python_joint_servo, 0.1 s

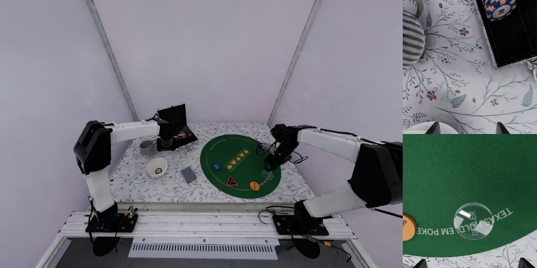R joints 8 81 57 -62 -3 -23, 239 -360 91, 6 4 -100, 51 -86 -1, 79. L joints -37 109 85 -57 -25 -46, 353 226 99, 37 25 -90, 22 -96 -17, 48. Camera -162 2 651, 77 2 -64, 1 -100 -1
right.servo_j([0.141, 1.420, 0.991, -1.082, -0.044, -0.399])
right.gripper.move(0.079)
left.servo_j([-0.644, 1.895, 1.483, -1.001, -0.430, -0.795])
left.gripper.move(0.048)

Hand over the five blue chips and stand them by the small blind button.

right.gripper.move(0.080)
left.servo_j([-0.685, 2.144, 1.665, -0.844, -0.776, -1.029])
